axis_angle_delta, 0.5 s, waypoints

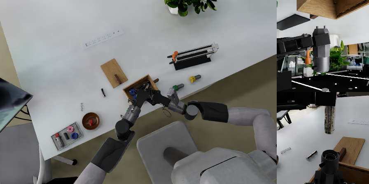R 449 46 156, 75 64 -18, 60 -76 -23, 25. L 466 36 273, 60 -75 -27, 78 63 0, 10. Camera 283 172 1120, 20 -9 -98, -41 -91 0

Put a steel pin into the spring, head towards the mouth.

right position: 0.0 0.0 0.0; rotation: -0.83 -0.26 0.49 0.1; gripper: 1.2
left position: -0.4 0.0 -1.2; rotation: -0.87 -0.49 -0.03 1.1; gripper: 0.0
